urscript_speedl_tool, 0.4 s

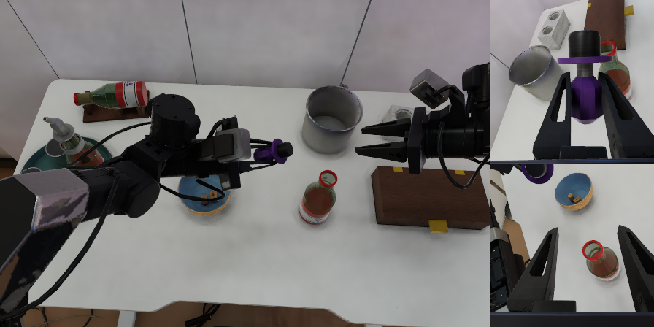R 196 492 309, -85 45 26, 42 30 86, 51. L 39 525 302, 93 30 22, 11 36 -93, 26. Camera 790, 0 88 48, 100 0 0

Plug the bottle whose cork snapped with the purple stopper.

speedl(in_tool([-0.183, 0.035, 0.050, -0.14, -0.07, -0.62]), a=5) # right
rq_move(114) # right
speedl(in_tool([-0.007, 0.036, 0.073, 0.13, -0.75, 1.56]), a=5) # left
rq_move(255) # left
